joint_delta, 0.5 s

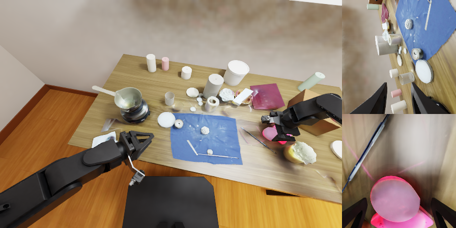R joints -29 57 45 -69 -8 69 29, 456 -456 29, -1 2 -100, 99 -13 -1, 84. L joints -9 -46 -38 127 -63 -21 4, 364 91 159, 53 -75 -39, -23 31 -92, 31. Torso joints 57. Base. Camera 216 27 579, 51 -2 -86, 1 -100 2

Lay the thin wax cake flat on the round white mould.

R498509500498500500503501 L500500500500500500500499 B500500500
